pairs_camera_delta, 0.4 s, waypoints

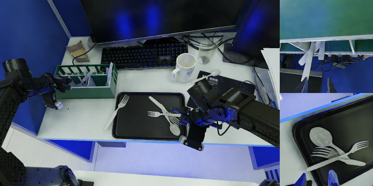R 167 105 643, -21 34 92, -93 -37 -8, 24. L -285 -53 709, 40 -22 89, -91 -23 35, 23. Camera 723, -9 -49 -87

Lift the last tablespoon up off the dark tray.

R: position x=-29 y=-6 z=+25 rotation rx=+6.1 ry=-2.8 rz=-26.1 grip=-1 | L: position x=+0 y=+0 z=+0 grip=+1
